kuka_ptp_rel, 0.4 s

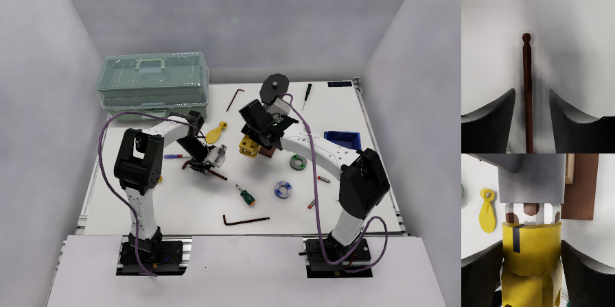R joints 41 101 82 -37 30 67, 369 -54 155, 70 -6 -72, -43 -83 -35, 64. L joints -19 115 77 -61 39 103, 292 119 35, -32 -55 -77, -87 49 1, 40. Camera -167 25 946, 50 2 -87, -1 -100 -2

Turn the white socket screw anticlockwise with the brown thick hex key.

R: PTP_REL {A1 0.14, A2 0.04, A3 0.00, A4 0.01, A5 0.40, A6 0.00}
R: GRIP(56.8)
L: PTP_REL {A1 -0.40, A2 0.69, A3 -1.25, A4 2.23, A5 0.05, A6 -0.47}
L: GRIP(40.4)
